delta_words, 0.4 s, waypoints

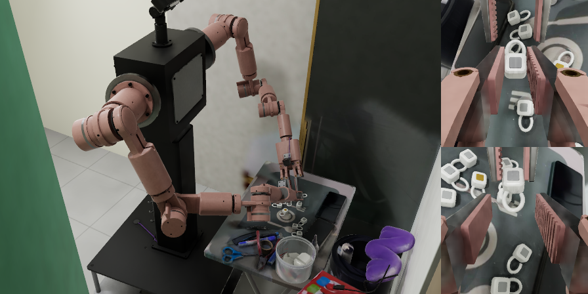R 267 1037 1178, 45 65 61, 89 -40 -23, 35. L 274 1031 1218, 11 65 -75, -89 41 23, 18. Base. Camera 1124, 0 57 82, 100 0 0

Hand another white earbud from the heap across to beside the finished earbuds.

R right 0 open 1 L left 6 up 9 near 7 close 6
